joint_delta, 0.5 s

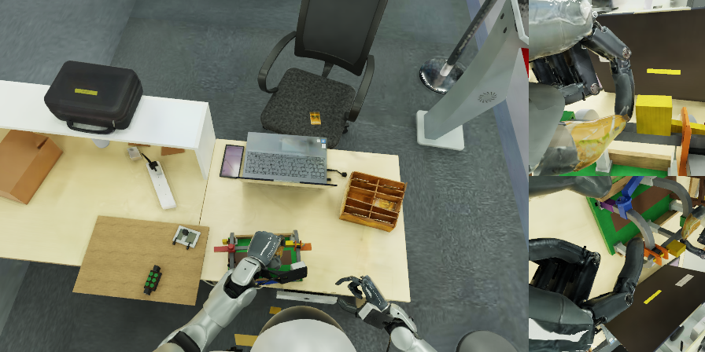R joints 2 -49 29 -117 -4 -9 -15, 257 -182 237, 4 95 -30, 92 9 39, 37, tips 26 106 128, 18 149 137, 2 107 74, -19 110 78, -39 109 74. L joints -25 -5 -39 -91 -66 -15 20, 406 -16 181, 28 -39 -88, -95 3 -32, 0, tips 56 -122 106, 53 -130 125, 28 -105 68, 7 -114 72, -12 -119 68. Camera 74 43 1320, 46 1 -89, 5 -100 1

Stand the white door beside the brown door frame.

R500500500500500500500503t500501500i500499500r500500500 L480527498481530451491500t500500500i500500500r500500500l500500500
